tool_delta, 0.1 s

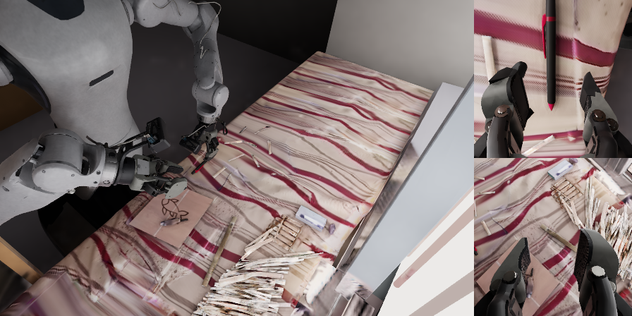R -126 544 437, 82 51 25, 27 3 -96, 45. L -121 816 769, -15 97 -21, -82 -1 57, 49. Camera 859, 0 74 68, 100 0 0

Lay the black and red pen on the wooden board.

R500500500500500500501 L500499506500500500499
